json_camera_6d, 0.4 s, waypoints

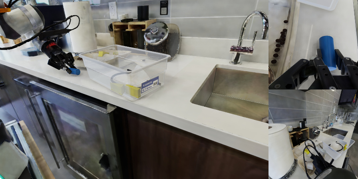R -303 -95 777, 71 71 -2, -45 43 -78, 29. Camera 273, -6 -89 -46
{"arm": {"position": [-0.303, -0.095, 0.777], "rotation": [0.545, -0.556, -0.627, -0.454, 0.434, -0.779], "gripper": 0.029}}

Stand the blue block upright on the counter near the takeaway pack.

{"arm": {"position": [-0.314, -0.128, 0.768], "rotation": [0.794, -0.191, -0.577, -0.456, 0.440, -0.774], "gripper": 0.000}}
